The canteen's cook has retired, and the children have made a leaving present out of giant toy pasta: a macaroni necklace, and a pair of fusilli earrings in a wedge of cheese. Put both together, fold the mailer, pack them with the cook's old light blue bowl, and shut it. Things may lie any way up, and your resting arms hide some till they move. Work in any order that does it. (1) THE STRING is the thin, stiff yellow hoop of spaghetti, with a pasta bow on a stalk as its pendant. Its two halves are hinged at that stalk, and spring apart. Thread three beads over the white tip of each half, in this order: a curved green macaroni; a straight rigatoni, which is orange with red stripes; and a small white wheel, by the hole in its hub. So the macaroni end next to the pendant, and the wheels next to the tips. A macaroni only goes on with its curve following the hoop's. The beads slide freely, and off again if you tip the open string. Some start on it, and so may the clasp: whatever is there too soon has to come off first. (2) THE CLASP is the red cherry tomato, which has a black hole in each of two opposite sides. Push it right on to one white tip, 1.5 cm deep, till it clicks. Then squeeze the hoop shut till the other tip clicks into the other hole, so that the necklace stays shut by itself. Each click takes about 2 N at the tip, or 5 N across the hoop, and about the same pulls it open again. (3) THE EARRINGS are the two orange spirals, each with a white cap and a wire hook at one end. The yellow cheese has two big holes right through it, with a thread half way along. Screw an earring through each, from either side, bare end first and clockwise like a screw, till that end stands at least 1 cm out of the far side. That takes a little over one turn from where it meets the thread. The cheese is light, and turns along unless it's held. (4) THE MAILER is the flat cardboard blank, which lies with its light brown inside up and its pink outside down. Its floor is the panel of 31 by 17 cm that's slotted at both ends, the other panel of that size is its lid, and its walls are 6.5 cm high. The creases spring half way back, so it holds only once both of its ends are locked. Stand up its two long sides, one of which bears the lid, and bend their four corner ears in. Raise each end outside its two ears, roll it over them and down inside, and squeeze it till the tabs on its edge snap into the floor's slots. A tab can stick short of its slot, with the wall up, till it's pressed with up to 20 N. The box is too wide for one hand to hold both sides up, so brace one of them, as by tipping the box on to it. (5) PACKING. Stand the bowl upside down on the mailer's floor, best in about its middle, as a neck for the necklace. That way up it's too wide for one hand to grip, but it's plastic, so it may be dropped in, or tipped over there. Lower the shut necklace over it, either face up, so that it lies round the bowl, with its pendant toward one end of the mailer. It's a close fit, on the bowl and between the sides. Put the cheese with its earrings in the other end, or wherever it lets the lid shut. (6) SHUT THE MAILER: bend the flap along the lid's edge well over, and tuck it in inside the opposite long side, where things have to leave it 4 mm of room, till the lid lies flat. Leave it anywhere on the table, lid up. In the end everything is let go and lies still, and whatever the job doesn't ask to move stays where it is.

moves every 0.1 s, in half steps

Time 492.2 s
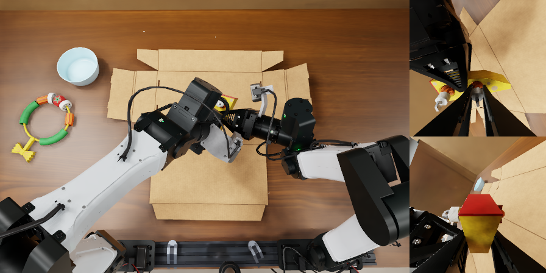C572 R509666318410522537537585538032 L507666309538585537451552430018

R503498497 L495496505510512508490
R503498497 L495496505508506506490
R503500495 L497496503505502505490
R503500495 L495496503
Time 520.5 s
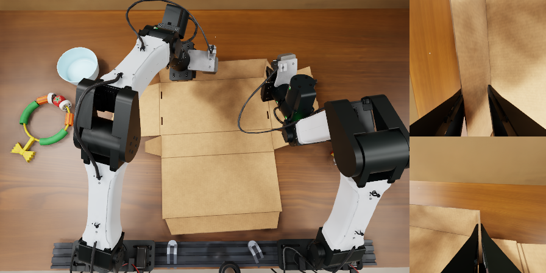C572 R547685362477537590597506522003 L493691362531592526498528404032

R499494504 L499502494498500500465
R499494504501502506499 L499500494500502502471
R501494504501502506535 L498474490515506502474
R501496504500502508535 L494448485530508505475
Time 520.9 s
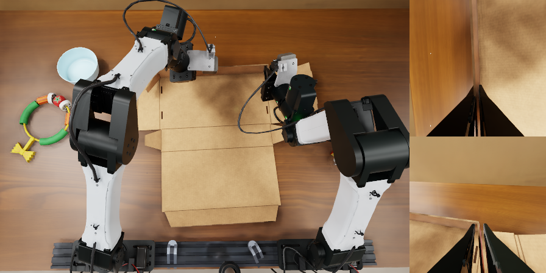C572 R547684362477536591597507522026 L493689361533590528502529404004

R507488478499502504520 L490438484539506509494
R512478450 L495424472541508508500
R520462429 L502418473546510509500
R521442427505498495500 L505418478548508509500
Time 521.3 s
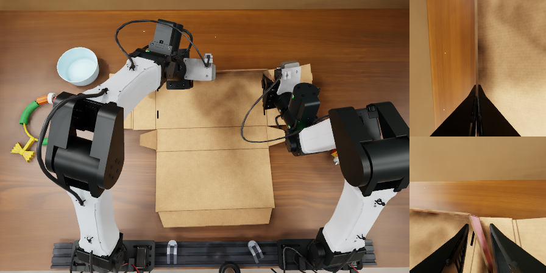C572 R548683354477537590597510521036 L492683356533583545502547412003

R519450450507498494500 L501432487537506507498
R521442466502496493500 L499440488533504508498
R520436472498494492500 L500442490533502508498
R520410472502492491500 L501438485535502508498
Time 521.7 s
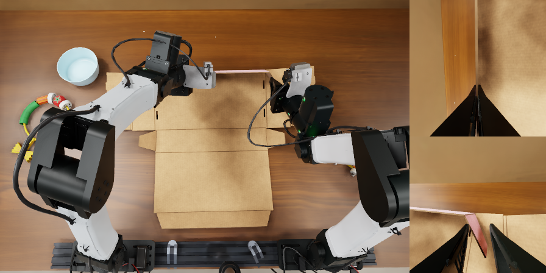C572 R551676348477540589597511520036 L492679353534577554501557418003

R512426483506492492500 L501444494529502507498
R514432480504490491500 L500448492529502507498
R515438478497488488500 L500446490532500506498
R519410479501488489500 L500440484536500505498
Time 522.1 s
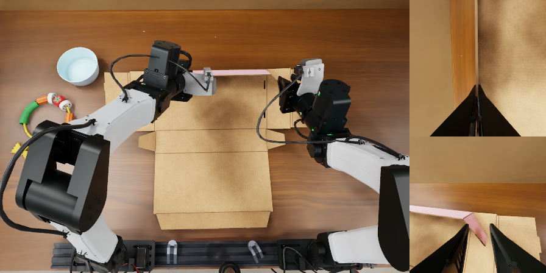C572 R554666344476545586597512521036 L492675350533569564501568427003

R511408495512488491500 L500446490528500505498
R513406493512486489508 L499450488526500506498
R520418481503484487508 L501448485532500504498
R527402477503482487500 L501442479536500504498
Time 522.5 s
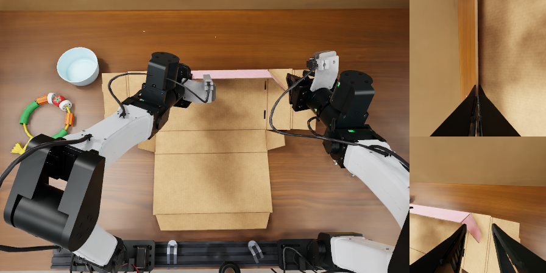C572 R558656340475549583597511523044 L492672347534561572501576435003

R516406490512484489500 L501450485528500505498
R518412483511480487505 L499452486526498504498
R525428469501478487505 L500452484530498505498
R538416462501476485500 L498448476534498504498
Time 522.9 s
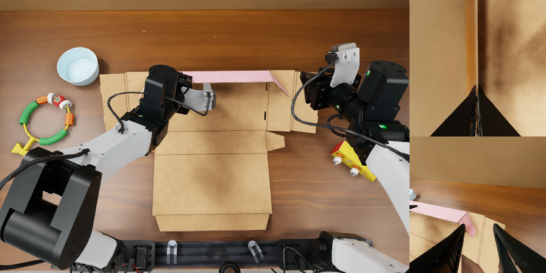C572 R564647336472554579596511526048 L492668344534552578500583444003

R519418479511478487500 L498454484526498504498
R522430472511474485500 L498458482526498504498
R532452455498472484500 L499458480530498503498
R551452446498470482500 L500454473533498502498
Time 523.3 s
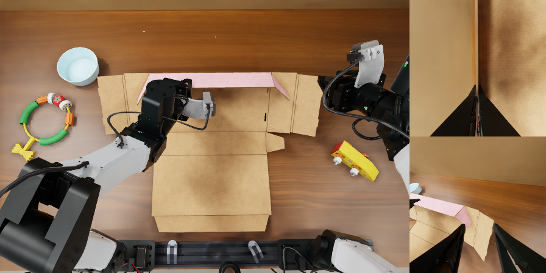C572 R571642329468561573594512531048 L492666340534542584500589455003

R529446468510470483500 L498460482525496502498
R523466470512468483500 L497464480525496502498
R529494458504468484500 L496462476527496502498
R543510450498468484500 L497462470531496501498
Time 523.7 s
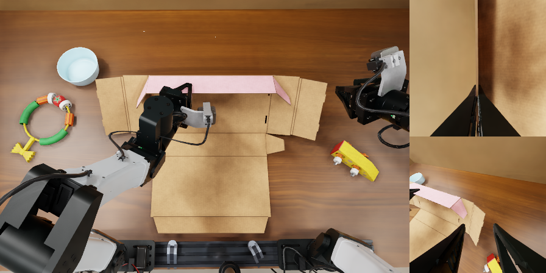C572 R578640322465565567592511538048 L492663336535532588500594466003

R530500470505470486500 L497466480523496501498
R524514480509470485500 L496470476521494501498
R523530476507472486500 L494466468525494500498
R531550468501472487500 L494466460529494499498
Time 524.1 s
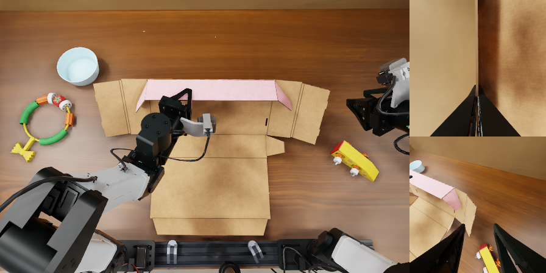C572 R585645317463569562589507545048 L492661331536522591500597477003

R519542475500476492500 L495472472521494501498
R513554476501476494500 L494474475513494501498
R508564475501478496500 L493472471508494500498
R511580470497480497500 L493470465508494500498
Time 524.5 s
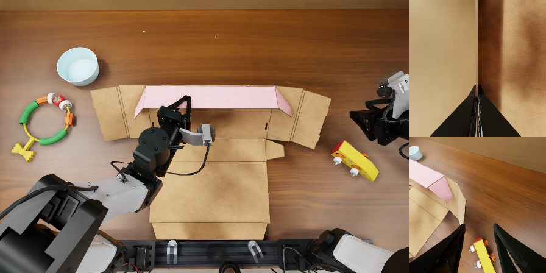C572 R589653314461572558586506550048 L492660325535517592500598481003

R504564476500482498500 L498472474508494500498
R502554481501484498500 L497476480506494499498
R500548484503486497500 L496480483506494499498
R500548484502488500500 L496482483506494499498
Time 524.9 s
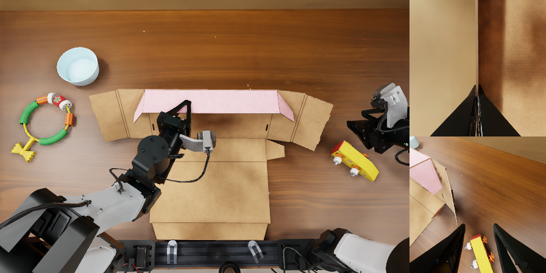C572 R591662312460573555584505554048 L492658322535516592500599483003

R498544482500488500500 L494484485504494499498
R496536484500490500500 L495486487504494499498
R495530487502490500500 L495486489504494499498
R497528486502490501500 L495488489504494499498
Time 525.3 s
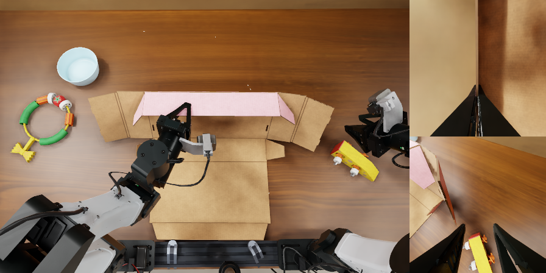C572 R592666311460574554583505555048 L492657320535515592500599484003

R497528486500492502500 L496488491
R497528486500492502500 L496488491
R495526487500492502500 L494488491
R493522487500492502500 L494490493
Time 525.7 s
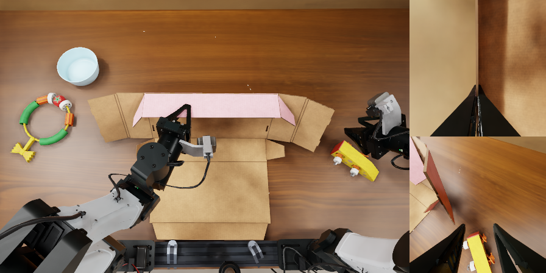C572 R593669310460574554583505555048 L492657319535515592500599484003

R491518488500492502500 L495490495
R491512490502492501500 L495492495
R491512490502492501500 L495490497
R491512490502494501500 L495492497
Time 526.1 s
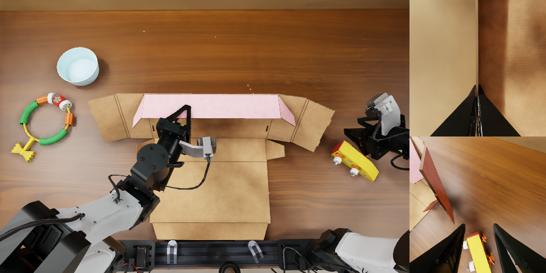C572 R593669310460574553583505556048 L492657318535515593500599484003

R491512490500494502500 L496492499
R492508494500494502500 L494492501
R495502497 L494494501
R495500497 L496494501
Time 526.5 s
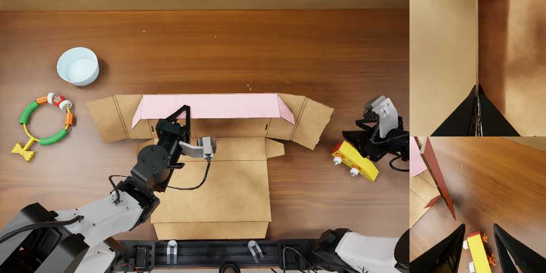C572 R592671309458574553581504558048 L491656318533515593500599484003

R496498499 L499494502
L500496502
L502496501
L502496501
L502496501
L502496501
hold
L502496501
L502496501
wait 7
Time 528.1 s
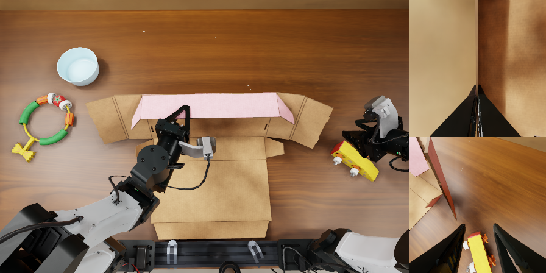C572 R592670309458574553581505558048 L491656318533515593501599484003

hold
R499500480500494500500 L501500489500498500498
R496500460500490500500 L501502477500494500498
R501498469505490497500 L497502478500492500498
R505494488511490493500 L489510474498490500498
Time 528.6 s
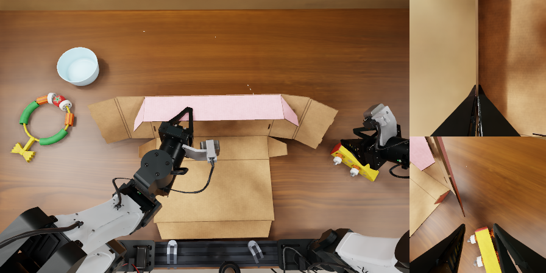C572 R591672304454574549580510559048 L493655316533513594501599486003

R504488501511492493500 L484514469496490501498
R505488503509496494500 L485516463496492499498
R505490503507498494500 L483518465494492499498
R505490503507498494500 L483522471494494499498
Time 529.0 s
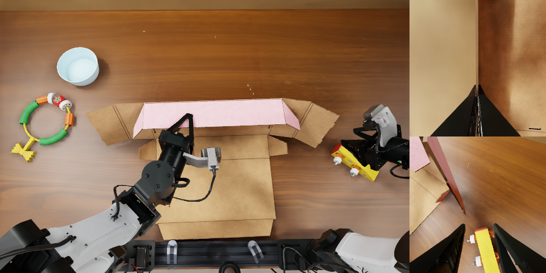C572 R591672304454574549579508561048 L493653312531511594501599488003

R505492503505498497500 L483522480492494500498
R502494501 L485524481492494500498
R502496501 L486524479492496500498
R502498501 L486524475492496500498
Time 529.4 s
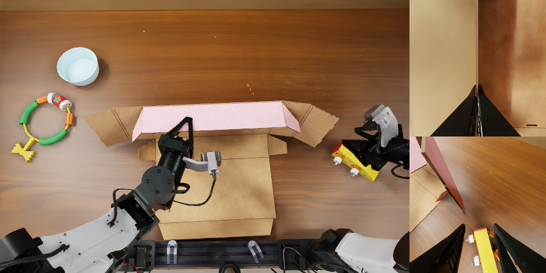C572 R591671304455573550578505562048 L493653309530511595501599488003

L486526475492496500498
L486526479492496500498
L486526487492496500498
L487528491492496500498
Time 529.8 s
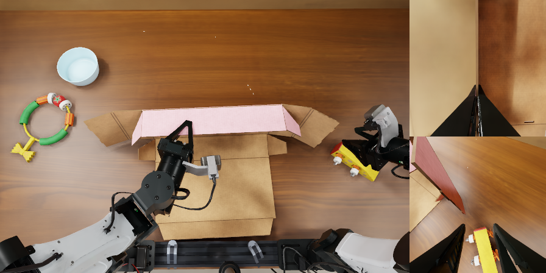C572 R591671304455573551578505562048 L493652307530511595501599488003

L487528491492496500498
L487528491492496500498
L488528493492496500498
L488526495494498499498
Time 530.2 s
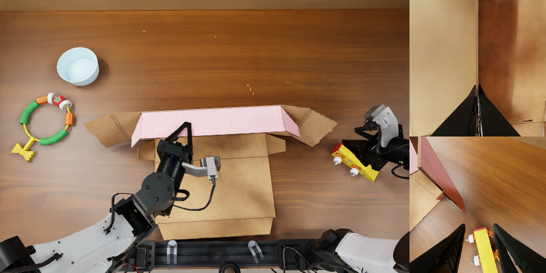C572 R591671304455573551578505562048 L492654306529512595501599487003

L491520496
L495514497
L498508500
L498508500
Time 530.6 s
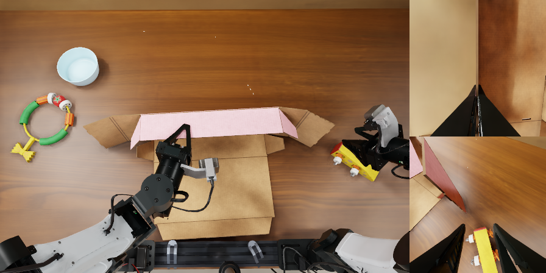C572 R591671304455573551578505562048 L491655306529513595502599486003

L498506500
L498506500
L498506500
L500506500
L500506500
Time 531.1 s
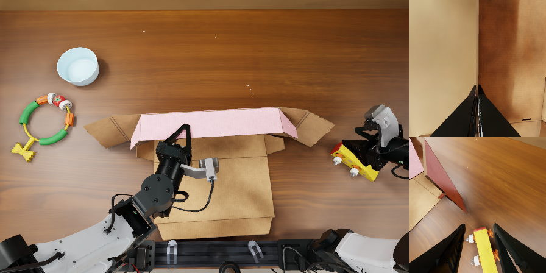C572 R591671304455573551578505562048 L491655306529513595502599486003

L500506500
R490500527502498500500 L500504498
R480500554504496499500 L500504498
R470502571502494501500 L500504498
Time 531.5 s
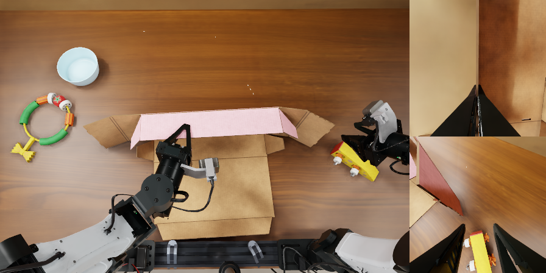C572 R590670309456573553577501564048 L491655306529513595502599486003

R466508578499494506500 L500504500
R452512557498500507500 L500504500
R435512537496506509500 L500504498
R422512501494510510500 L500504498
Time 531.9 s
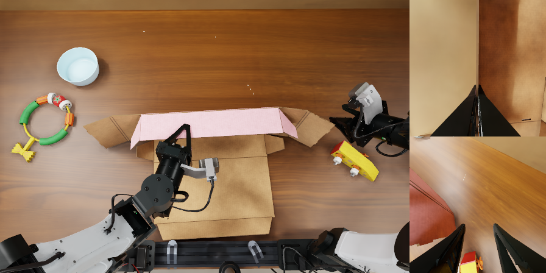C572 R583670319454569556575497566048 L491655306529513595502599486003

R419514473493512512500
R429514454492512510500
R434514442492512510500
R435518438494508510500
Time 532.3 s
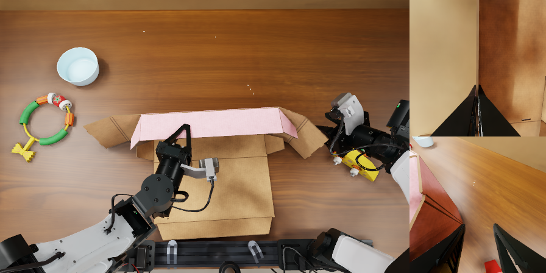C572 R573669314453567558577499563048 L491655306529513595502599486003

R436516440496506507500 L500504500
R431516447496504509500
R429518454498504509500
R424520461499506513500
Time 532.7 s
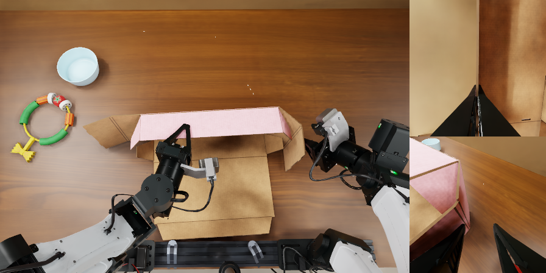C572 R561668305453561563578495563048 L491655306529513595503599486003

R415520463498504517500
R411520474497504521500 L501504498
R416520486499506523500 L503504497
R428522501502514524500 L505504497
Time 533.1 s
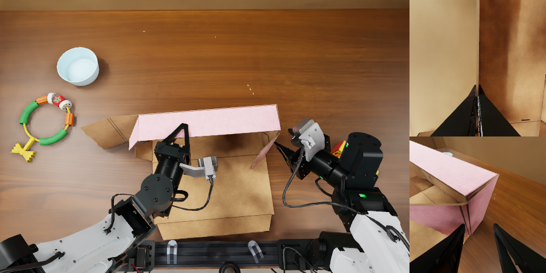C572 R546668303446550567576495565048 L490655307526513596503599486003

R440524507502520524500 L507502496
R462530503495520520500 L511502495499506502498
R489534507491536515500 L513502495499508502498
R502534510492548510500 L514500497500508502498
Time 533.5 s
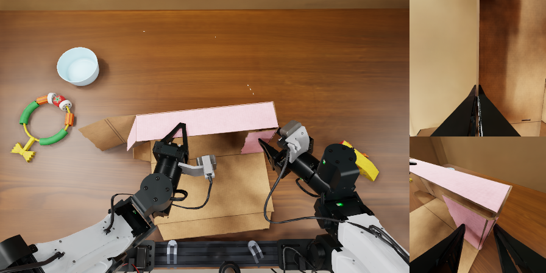C572 R538667305446539575581497559048 L489655307524513596503599486003

R509534512494558508500 L516500496500508502498
R514534513496560509500 L517500496499510502498
R521530518502562508493 L517502494499510502498
R528530520506562507493 L519500493500510500498
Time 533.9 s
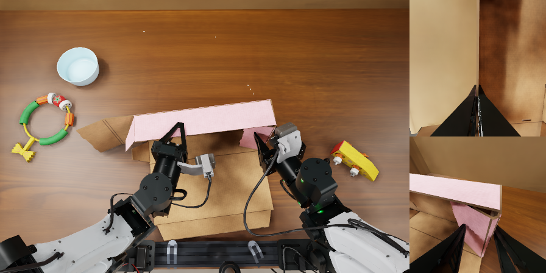C572 R536667308464530588592499538044 L488655307522513597503599486003

R537536516505558503487 L523500492500512500498
R544536512504552501490 L525500492499514502498
R545536507501548498495 L527502491499514502498
R547534505499542496480 L529498491500516500498
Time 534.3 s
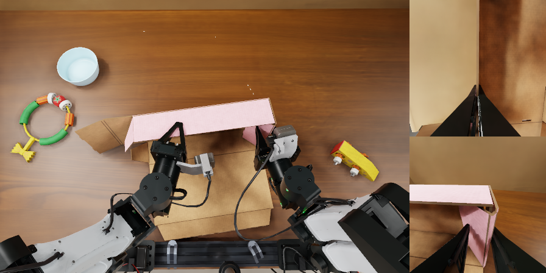C572 R537668310480521596598501521030 L487655307521513597503599486003

R551532506499540494481 L529500491500516500498
R544532502496532493489 L529498491500516500498
R537532501492526494483 L529500491498516500498
R537530499490522492484 L529500491500516500498
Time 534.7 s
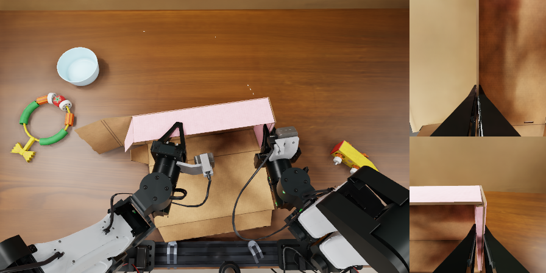C572 R539668311487518597599500513011 L487655307521513597503599486003

R533528498490518494490 L529498491500516498498
R529526499493518496491 L529500491500516500498
R528526497493518496491 L529500491500516500498
R530528497490518494491 L529500491498516500498
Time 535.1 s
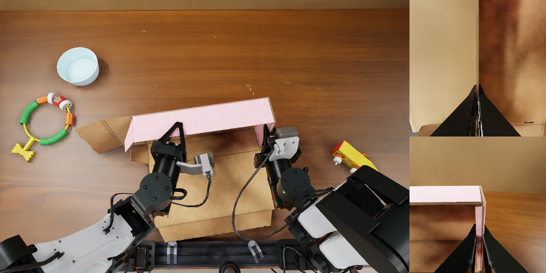C572 R539668311487518597599500513009 L487655307521513597503599486003

R528528497490516494492 L529500491498516500498
R528526497491516496493 L529498491500516498498
R528526497491516496493 L529498491500514498498
R528526497491516496493 L529498491500516498498
R528524497493516496493 L529498491500516498498
R528524497493516496493 L529498491500516498498
R528526497491516496493 L529498491500516498498
R528528497491516496493 L529498491500516498498
R528524497491516496493 L529498491500516498498
R526524498493516496493 L529498491500516498528
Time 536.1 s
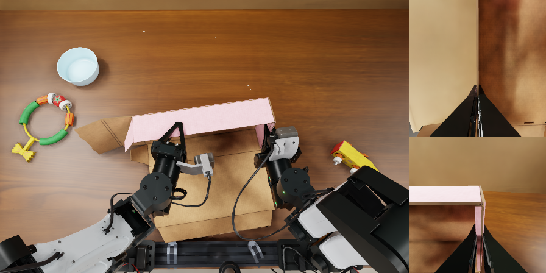C572 R540668311487518597599500513009 L487656307522514597502599485008

R524522498493514498493 L529498491500516498528
R524524498493514496493 L516490465500512498517
R520520497493510496493 L493472446
R518520498493510496493 L481470439505496497500
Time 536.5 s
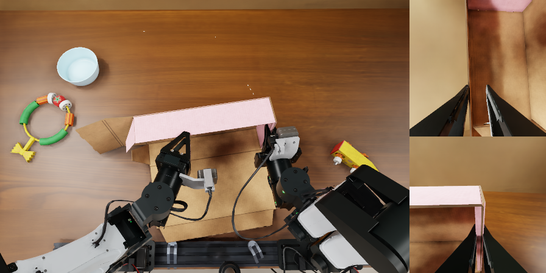C572 R540668312489518598599500511009 L492658299534520592498598480030

R518518498493510498493 L466476455496478491500
R516516498495508497493 L455484468485464487500
R512516497495506495493 L453468485482450476500
R510516498495504495493 L464440503487444462500
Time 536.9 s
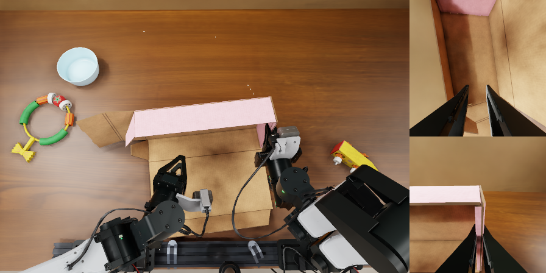C572 R540668312490518598599501510009 L487668288526541587491591460030

R510514498495504495493 L472432511488442458492
R508512498497502495493 L476440510488444458492
R506510499497502495493 L482446509488446458493
R506510499497500495493 L485452508486448460500
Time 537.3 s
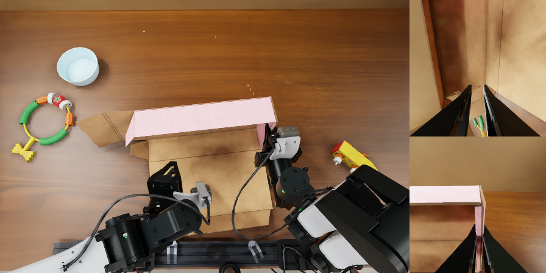C572 R540668312490518598599501510009 L483669285513554583505583445021

R504508499497500495493 L491454506486450460500
R504508499 L499458504486452460500
R502506500 L503466503485456463495
R501506498499498496493 L505468505485458463495
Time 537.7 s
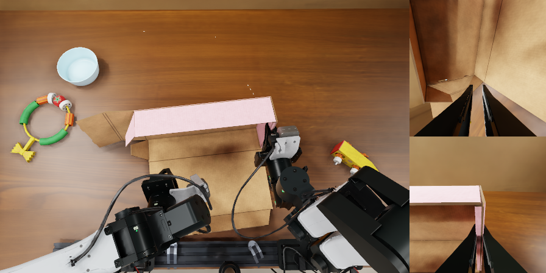C572 R540668312490519598599501510009 L479671281499570571525569432017

R500504498 L505472505483458465495
R500508498499496494493 L503474505482460469500
R498506499499496494493 L503478505481462472495
R498504499499496496493 L506478507479462472500
